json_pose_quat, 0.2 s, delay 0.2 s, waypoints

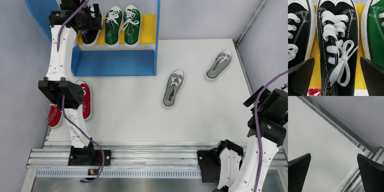R 168 -454 211, 56 -66 -51, -76 -65 0, 86. L 548 296 326, 82 2 -57, 3 -100 0, 86. Camera -111 24 859, 47 3 -88, 0 -100 -3
{"right": {"position": [0.168, -0.454, 0.211], "rotation": [0.208, 0.788, -0.366, 0.449], "gripper": 0.086}, "left": {"position": [0.548, 0.296, 0.326], "rotation": [0.005, -0.886, -0.012, -0.463], "gripper": 0.086}}

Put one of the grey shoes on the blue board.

{"right": {"position": [0.279, -0.437, 0.206], "rotation": [0.206, 0.766, -0.361, 0.491]}, "left": {"position": [0.520, 0.295, 0.356], "rotation": [0.005, -0.891, -0.008, -0.453]}}
